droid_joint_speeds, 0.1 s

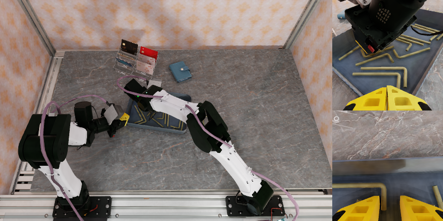R joints 48 146 123 -47 31 54, 437 58 16, 57 -13 -81, -20 -98 1, 21. L joints 3 102 27 38 53 34, 336 169 55, 48 -80 -36, -87 -49 -6, 0. Camera -149 9 952, 50 0 -87, -1 -100 0

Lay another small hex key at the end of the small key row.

[-0.01, 0.01, 0.00, -0.01, -0.04, 0.01, 0.76, -0.01, 0.00, -0.02, 0.05, -0.01, -0.01, 1.00]
